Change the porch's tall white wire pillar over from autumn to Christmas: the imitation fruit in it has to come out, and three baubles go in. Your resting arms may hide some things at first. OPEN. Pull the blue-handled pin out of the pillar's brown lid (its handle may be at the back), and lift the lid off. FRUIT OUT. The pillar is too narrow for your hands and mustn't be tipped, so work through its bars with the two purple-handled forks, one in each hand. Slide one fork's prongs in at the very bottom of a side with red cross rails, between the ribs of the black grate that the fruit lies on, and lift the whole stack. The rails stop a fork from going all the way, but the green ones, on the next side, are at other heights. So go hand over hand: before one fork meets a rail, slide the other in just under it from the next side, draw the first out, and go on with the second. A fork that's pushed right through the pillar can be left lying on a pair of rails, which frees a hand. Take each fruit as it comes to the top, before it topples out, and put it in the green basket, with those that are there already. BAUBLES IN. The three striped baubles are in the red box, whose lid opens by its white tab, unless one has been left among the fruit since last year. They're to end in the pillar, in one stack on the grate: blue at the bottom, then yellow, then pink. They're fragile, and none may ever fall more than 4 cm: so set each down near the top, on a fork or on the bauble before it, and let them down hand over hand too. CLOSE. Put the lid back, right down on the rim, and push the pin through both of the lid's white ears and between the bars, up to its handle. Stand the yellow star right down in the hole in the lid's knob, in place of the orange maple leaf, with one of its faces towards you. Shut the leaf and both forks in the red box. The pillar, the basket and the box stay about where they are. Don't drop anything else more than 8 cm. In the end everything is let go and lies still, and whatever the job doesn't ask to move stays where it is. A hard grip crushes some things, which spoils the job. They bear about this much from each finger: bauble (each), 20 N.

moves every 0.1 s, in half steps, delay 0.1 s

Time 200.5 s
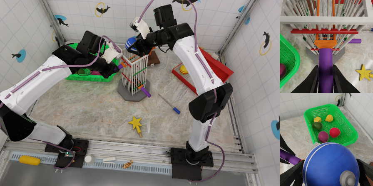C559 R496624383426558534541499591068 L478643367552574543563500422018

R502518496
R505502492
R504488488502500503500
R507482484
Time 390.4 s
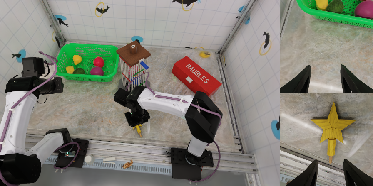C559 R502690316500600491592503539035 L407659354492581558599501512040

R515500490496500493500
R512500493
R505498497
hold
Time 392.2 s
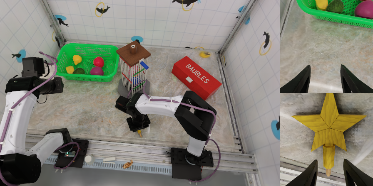C559 R504701313505599489593500537035 L407659354492581558599501512040

R493522504
R490516506
R488510507503500505500
R485506510504500507500
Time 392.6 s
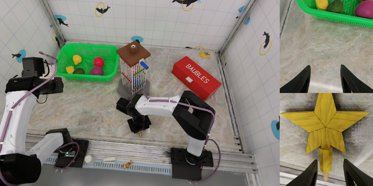C559 R505703313506599487593499537035 L407659354492581558599501512040

R482506509504500507500
R482506509504500507500
R483506511504500507500
R485504510504500507500
R488502507
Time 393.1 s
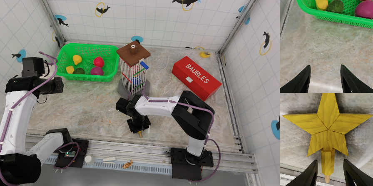C559 R504704313505599488593499537035 L407659354492581558599501512040

R493500504
hold
hold
hold
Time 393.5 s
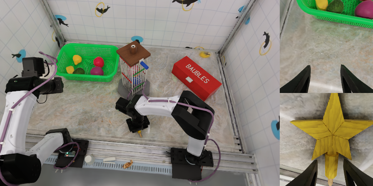C559 R503704314503599489593501537035 L407659354492581558599501512040

hold
R503500501499500498494
R502500499499500498494
R502500499500500500488
R502500499500500500488
R503500501500500500488
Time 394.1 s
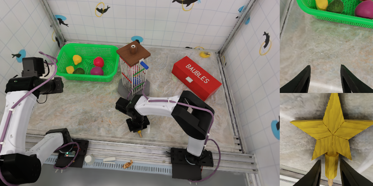C559 R503704314503599489593501537022 L407659354492581558599501512040

R502500499500500500489
R502500499499500498491
R502500499500500500492
R502500499500500500495
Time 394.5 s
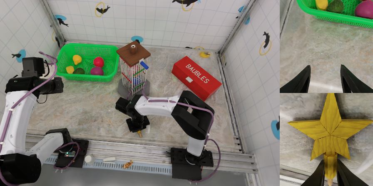C559 R503704314503599489593501537015 L407659354492581558599501512040

R502500499500500500495
R513474499500502493504
R526448496500504488500
R526414507515506490500
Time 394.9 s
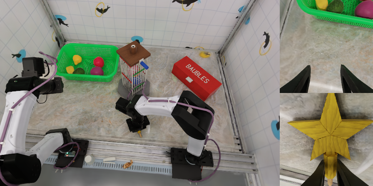C559 R504704313504599489593500537015 L407659354492581558599501512040

R518384524531508497500
R510366539550508504500
R512364545557508504500
R520370547559508503500
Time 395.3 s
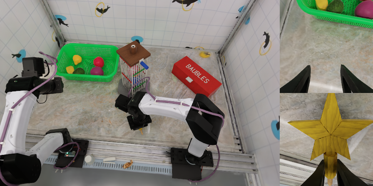C559 R505691315503600500594497534015 L407659354492581558599501512040

R525370551559508501500
R525364555560506502500
R523356559561506504500
R523350563563506506500
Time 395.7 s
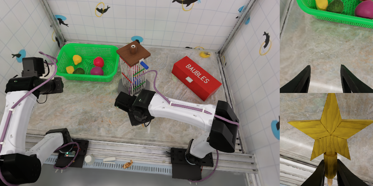C559 R506675319500597524595492531015 L407659354492581558599501512040

R523346566563506506500
R520342570564506507500
R518338574565506509500
R516334578566504511500
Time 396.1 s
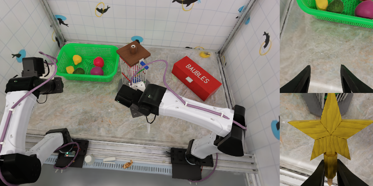C559 R506657327496588547596489527015 L407659354492581558599501512040

R515330580566504511500
R515368561552504508500
R514364567553506509500
R510352576556508514500
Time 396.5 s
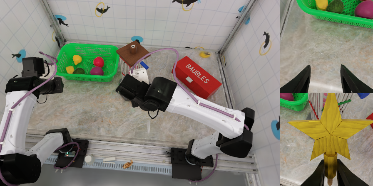C559 R506641334494576565596486525015 L407659354492581558599501512040

R506366567550508516500
R500354575556510522500
R498350584559512522500
R501368573552510522500
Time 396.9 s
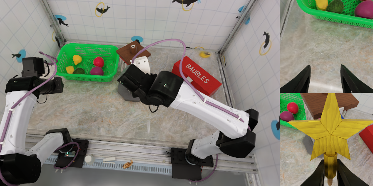C559 R506630342492564577596485522015 L407659354492581558599501512040

R497358582557514523500
R493356587560516524500
R498374572552514522500
R495378579553518524500
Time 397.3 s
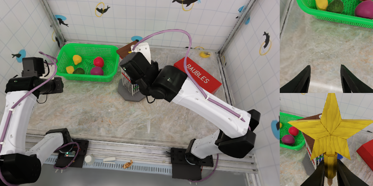C559 R504618353491548587598488517015 L407659354492581558599501512040

R493380582555520524500
R490394594555524524500
R490408594554526523500
R490428582548524520500
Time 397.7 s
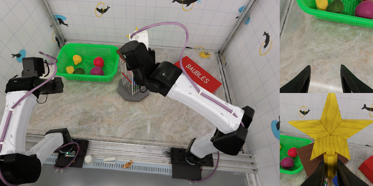C559 R502611363493533594599491511015 L407659354492581558599501512040

R492446571541524517500
R501450547533518515500
R505454537527518514500
R509456532525518513500
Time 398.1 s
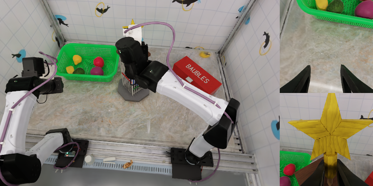C559 R497610374498519598600493503015 L407659354492581558599501512040

R507462531525516513500
R508470528521514511500
R511470521517514508500
R511472517514512508500
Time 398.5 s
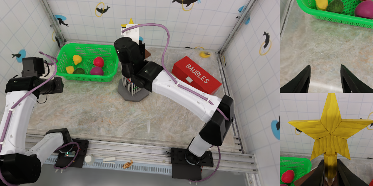C559 R496610378501514599600494500015 L407659354492581558599501512040

R511476517513512509500
R511476517513512509500
R511476517513512509500
R514472515513512509500
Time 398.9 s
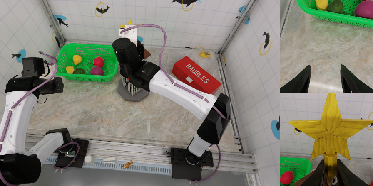C559 R495612379502514599600493499015 L407659354492581558599501512040

R515468512513510509500
R517464508513510509500
R517466508513510509500
R517466508513510509500
R516466507513510509500
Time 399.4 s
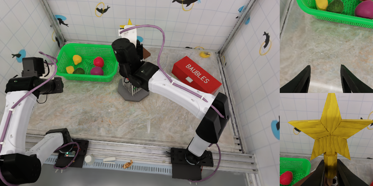C559 R494613380503514599600493498015 L407659354492581558599501512040

R513468506510508508500
R509474504509506506500
R504480502506502506500
R501484502
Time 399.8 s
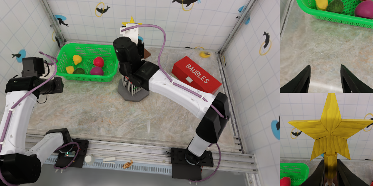C559 R496610381506510599600495494015 L407659354492581558599501512040

R500490500
R499492498
R499494498
R499496498
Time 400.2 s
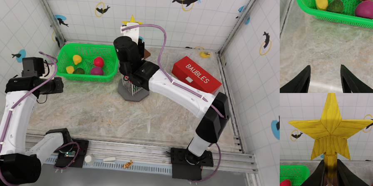C559 R496609381507509599600497494015 L407659354492581558599501512040

R499498498
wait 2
R499504498504500502500
R501508497509502506500
R501520497508500505500
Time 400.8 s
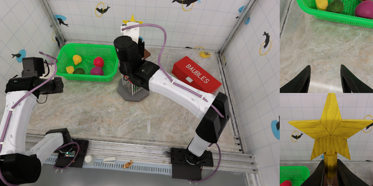C559 R496609381507508599600497494015 L407659354492581558599501512040

R502536496502500499500
R501536494
R503530493
R503532493
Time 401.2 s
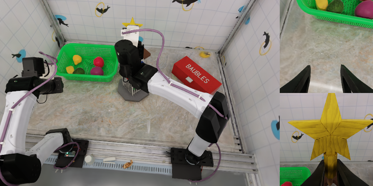C559 R496612382506506600600499494015 L407659354492581558599501512040

R505534492
R505532492
R505538492
R505544492493500493500
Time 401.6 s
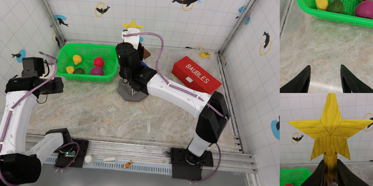C559 R496613382507503600600503493015 L407659354492581558599501512040

R502550492491500489500
R502556492489498486500
R502556492489498486500
R502554492488498484500
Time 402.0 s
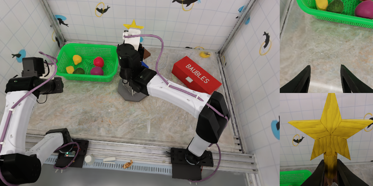C559 R496613382507502600600505493015 L407659354492581558599501512040

R502554492487498482500
R501554494487498482500
R500556493487498482500
R500556493485498483500
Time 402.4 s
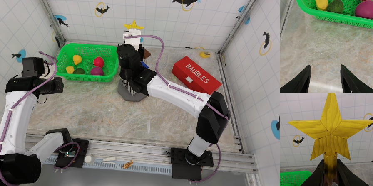C559 R496613382507501600600506493015 L407659354492581558599501512040

R501554494485498483500
R499550498484500482500
R496542500488500484500
R494506501
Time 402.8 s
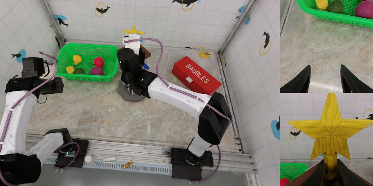C559 R497619380507506600600499493015 L407659354492581558599501512040

R497500502
R498500504
R498500504
R497500502
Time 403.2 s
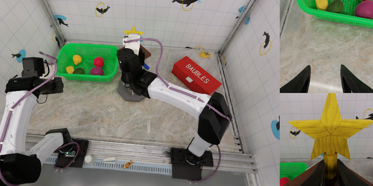C559 R497620380507506600600498493015 L407659354492581558599501512040

R497500502
R497500502
hold
hold
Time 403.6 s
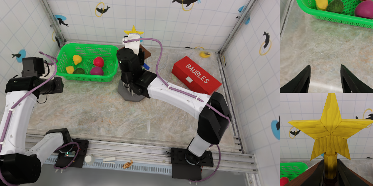C559 R497620381507507600600498493015 L407659354492581558599501512040

hold
hold
R498500501500498500517
R498500501500498500517
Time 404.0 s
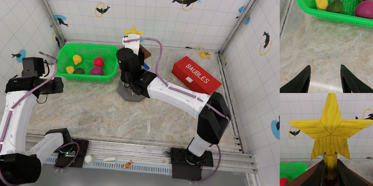C559 R497620381508507599600498492018 L407659354492581558599501512040

R498498501501498502512
R501490497
R501490497
R502490499
R506490475502504503500
R510488451502508503500
R512490433501508502500
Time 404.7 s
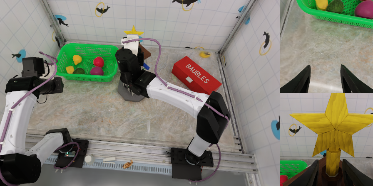C559 R496621380508508599600496493031 L407659354492581558599501512040

R511488420499504503500
R523480417499502506500
R542468420499504510500
R567460423497504514500
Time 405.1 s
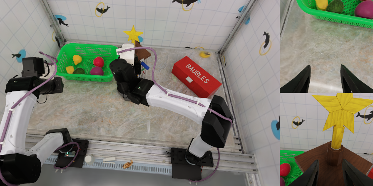C559 R493625371506511599599490495032 L407659354492581558599501512040

R580460424492502514500
R593472430488502515500
R595484433485502514500
R585498440484500512500
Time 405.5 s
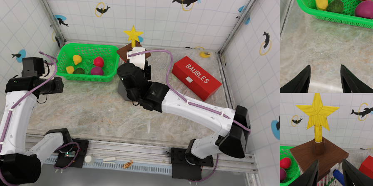C559 R504620359504517598600494497032 L407659354492581558599501512040

R581512445480498513500
R581522449477498512500
R582524453478498514500
R585532459478498514500
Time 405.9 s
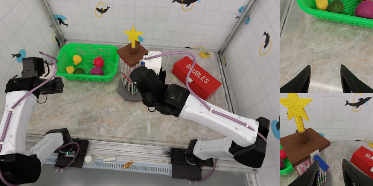C559 R515620351503527596600496498032 L407659354492581558599501512040

R590538467476498515500
R580534473478498514500
R573538478478498514500
R569542478477496512500
